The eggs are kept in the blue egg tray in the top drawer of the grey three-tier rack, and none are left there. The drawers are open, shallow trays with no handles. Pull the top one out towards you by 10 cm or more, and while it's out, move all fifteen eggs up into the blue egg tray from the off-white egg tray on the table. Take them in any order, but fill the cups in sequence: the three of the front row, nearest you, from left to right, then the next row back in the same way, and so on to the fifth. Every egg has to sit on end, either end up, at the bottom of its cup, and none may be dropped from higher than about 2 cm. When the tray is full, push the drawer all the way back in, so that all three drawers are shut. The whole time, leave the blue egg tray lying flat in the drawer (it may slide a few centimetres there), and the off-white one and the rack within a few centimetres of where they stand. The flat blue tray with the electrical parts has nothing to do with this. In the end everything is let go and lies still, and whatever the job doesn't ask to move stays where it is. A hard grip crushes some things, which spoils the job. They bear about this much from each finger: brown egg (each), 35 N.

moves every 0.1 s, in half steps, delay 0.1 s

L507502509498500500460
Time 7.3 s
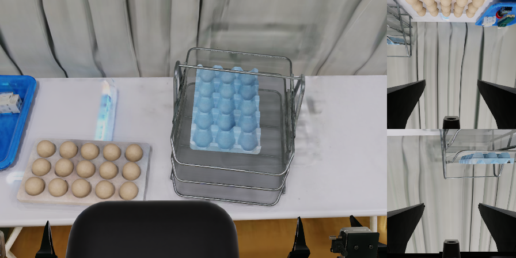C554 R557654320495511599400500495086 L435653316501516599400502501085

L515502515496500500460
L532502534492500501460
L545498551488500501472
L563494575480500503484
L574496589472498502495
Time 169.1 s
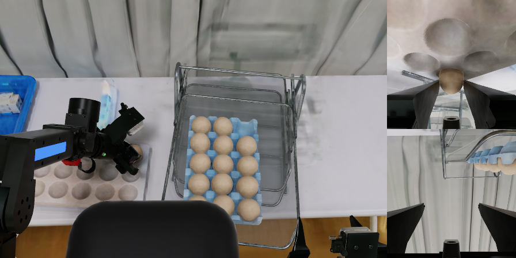C554 R557654320495511599400500495086 L469705384548578540435502576038

L500500500500500500494
L500488502500500500494
L502478504500500500504
L502446502
L504416504
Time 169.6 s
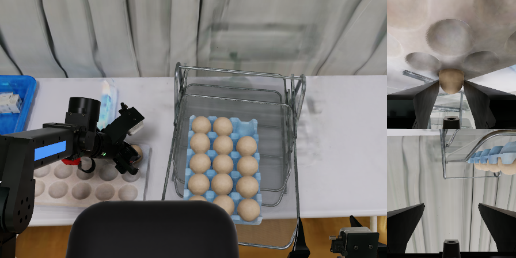C554 R557654320495511599400500495086 L469703383548579538435503576038

L514384495504498498500
L523372480
L538370467500494500500
L551378459496492500500
L569388465496492500500
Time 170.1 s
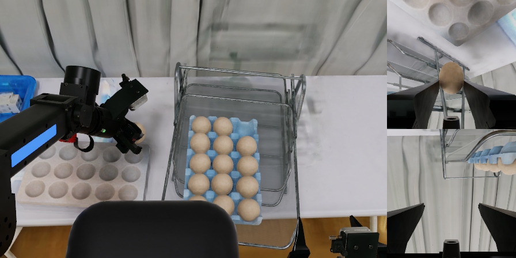C554 R557654320495511599400500495086 L476674379547578541434500575038

L578394471498492498500
L594410480498490498500
L607422485498490500500
L619444494498488500500
L622468498498488500500
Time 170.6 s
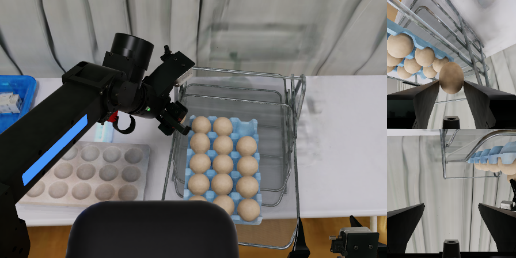C554 R557654320495511599400500495086 L502652375546578544431500572038

L620496504496488500500
L620508510498490500500
L597526513498490500500
L573538513498492502500
L543532513498492500500
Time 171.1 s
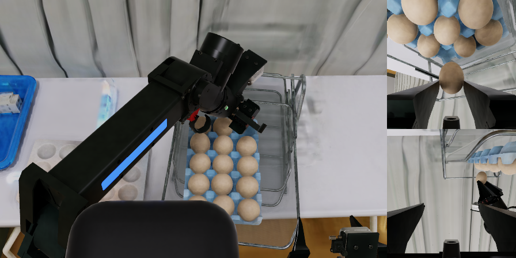C554 R557654320495511599400500495086 L530656377544578544428501570038

L521522509500494500500
L507504509
L501494508
L500494506
L500494504
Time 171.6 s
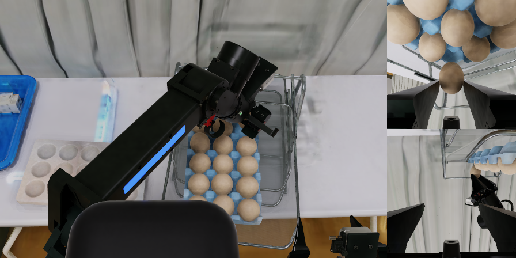C554 R557654320495511599400500495086 L532660378542579544427501568038

L500494506
L500494506
L500494504
hold
hold
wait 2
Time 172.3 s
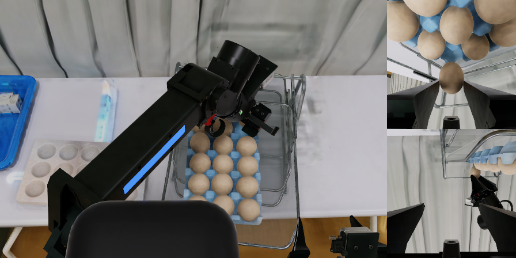C554 R557654320495511599400500495086 L532659378542578545426501568038

L500514500
L498530500
L500536500
L502530502
L502516504
L502510502
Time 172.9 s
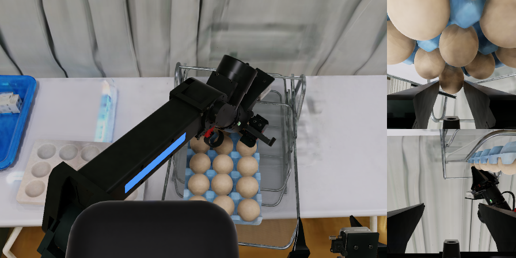C554 R557654320495511599400500495086 L532668378542579545426500567038

hold
hold
hold
hold
hold
L500498498500500500514
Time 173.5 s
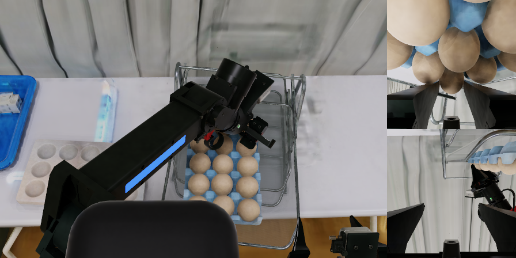C554 R557654320495511599400500495086 L532669378542578546426500567038

L500498498500500500507
hold
hold
hold
hold
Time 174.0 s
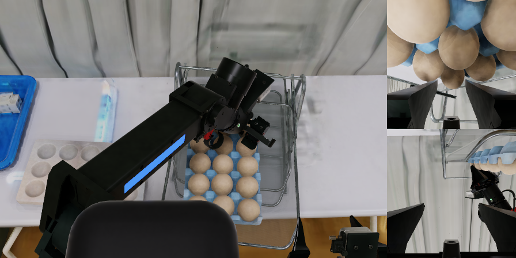C554 R557654320495511599400500495086 L532668378542578546426500567045

hold
L502492502
L502480504
L502486502
hold
L498512498
L498508500
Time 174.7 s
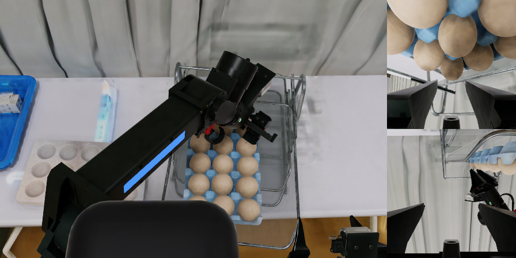C554 R557654320495511599400500495086 L532665378542578546426500567045

L500504500
hold
hold
hold
hold
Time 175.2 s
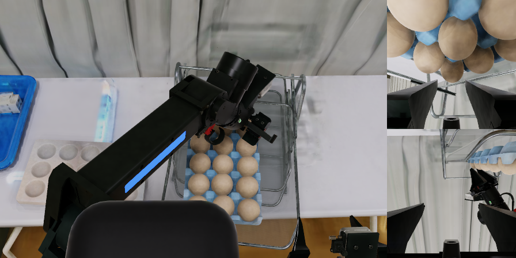C554 R557654320495511599400500495086 L532665378542578546426500567045

hold
L482492497498500500494
L464484494498498502494
L437474482496494502490
L418464474494490502493
L401468457488482503500
L392478440481474507500
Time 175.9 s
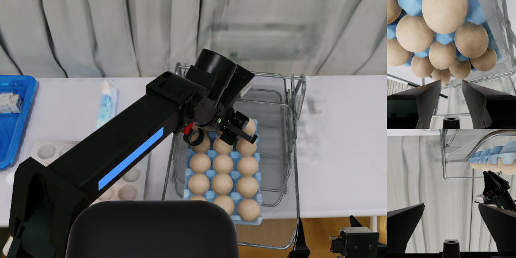C554 R557654320495511599400500495086 L517661372536583543422502562033

L391496422471462512500
L394508412463454515500
L401524399457448519500
L405534391456446521500
L441534392463454517500
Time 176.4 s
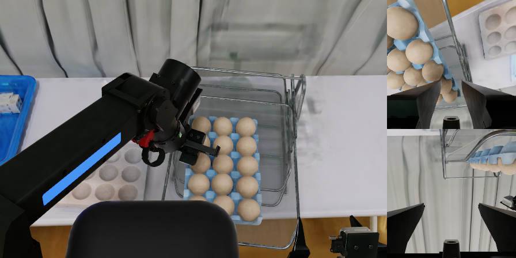C554 R557654320495511599400500495086 L493664351512596526405504531033

L475526398471462514500
L501514424483476509500
L505506450490484505500
L500500478498490504500
L495496490500494504500
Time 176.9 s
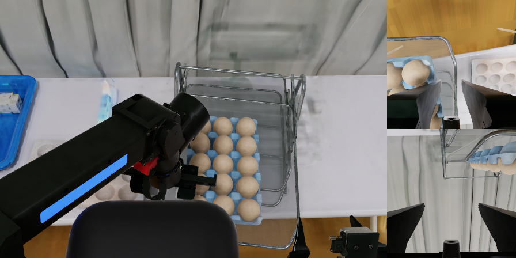C554 R557654320495511599400500495086 L492668336503599513401501513033

L494496496
L494496498
L494494498
L494494498
L496496498
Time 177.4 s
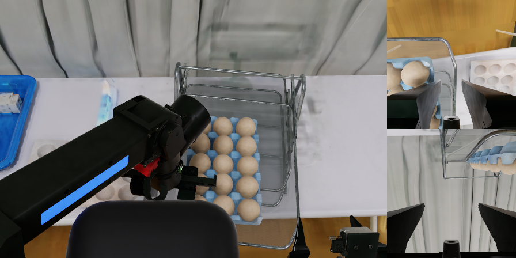C554 R557654320495511599400500495086 L491668336501599513401500511033

hold
hold
hold
L498508498500500500494
L498516498500500500494
L500528500500500500494
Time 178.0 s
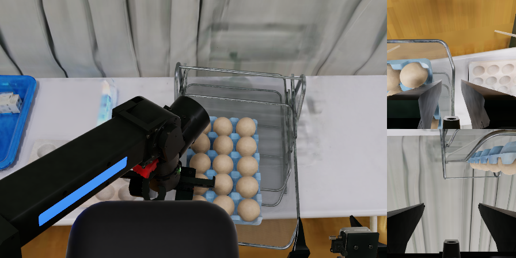C554 R557654320495511599400500495086 L491669335500599512401499511028

L504538504
L504534504
L504528504
L502516504
L502508504
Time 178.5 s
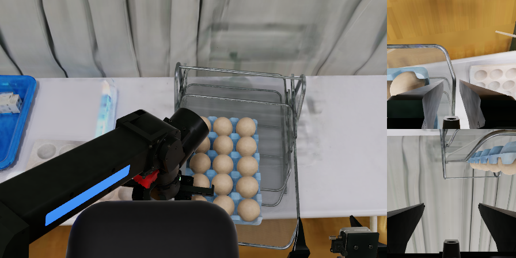C554 R557654320495511599400500495086 L491674335501599513401499511025

L502504502
L502504502
L502504502
L502504502
L502504502
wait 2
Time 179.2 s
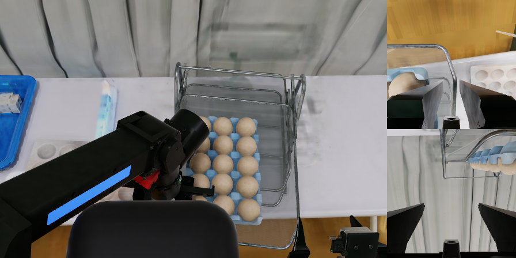C554 R557654320495511599400500495086 L491675335501599513401499511025

hold
hold
L500500500500500500476
L500500500500500500476
L502500500500502498489
L504500500500502498493
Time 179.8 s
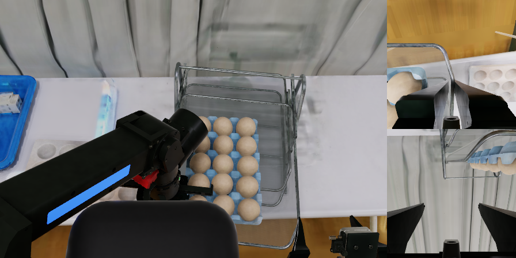C554 R557654320495511599400500495086 L490675336500599513400499510008

L504500500500502498493
L504500500500502498493
L504500504
L503500510502502500493
L504500524506502498493
L507498537508502499493
L510498557512502499493
L511498573516502499494
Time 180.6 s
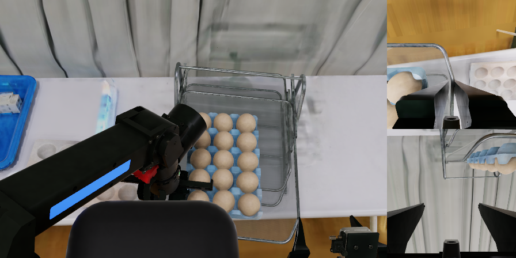C554 R557654320495511599400500495086 L491675340502599514401500510008

L512498585520502499494
L514498593522502500493
L513498597524502500494
L513498597524502500494
L512498589522502502493
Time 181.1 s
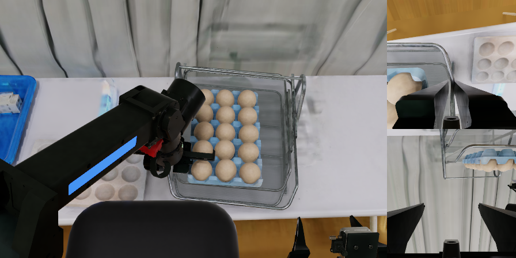C554 R557654320495511599400500495086 L493675359504597526401502510008

L512498581522502502493
L510500565518502503493
L508500555514502503493
L507500539512502503493
L506500526510502503493
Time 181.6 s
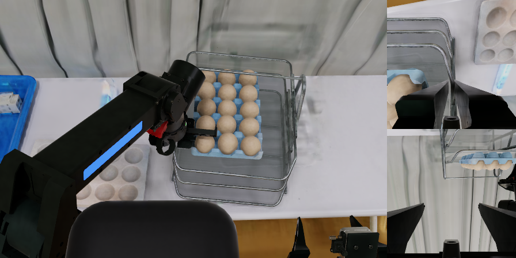C554 R557654320495511599400500495086 L495675373505593535401502511008

L505500514506502504493
L505500510
L504502506
L504502506
L504500506
